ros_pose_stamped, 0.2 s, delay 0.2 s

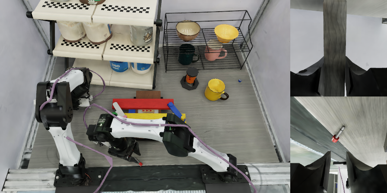R 68 69 57, -12 -23 -97, 91 -42 -1, 28. L 299 442 105, -16 72 -67, -97 -25 -3, 28. Camera -193 21 953, 53 0 -85, -2 -100 -1
right_pose: {position: {x: 0.0682, y: 0.0690, z: 0.0567}, orientation: {x: 0.835, y: 0.534, z: -0.113, w: 0.068}}
right_gripper: {position: 0.0283}
left_pose: {position: {x: 0.2989, y: 0.4423, z: 0.1054}, orientation: {x: -0.726, y: 0.557, z: 0.311, w: 0.257}}
left_gripper: {position: 0.0278}

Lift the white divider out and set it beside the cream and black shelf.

right_pose: {position: {x: 0.0691, y: 0.0692, z: 0.0370}, orientation: {x: 0.846, y: 0.516, z: -0.113, w: 0.070}}
right_gripper: {position: 0.0285}
left_pose: {position: {x: 0.3001, y: 0.4424, z: 0.0940}, orientation: {x: -0.729, y: 0.556, z: 0.306, w: 0.257}}
left_gripper: {position: 0.0000}
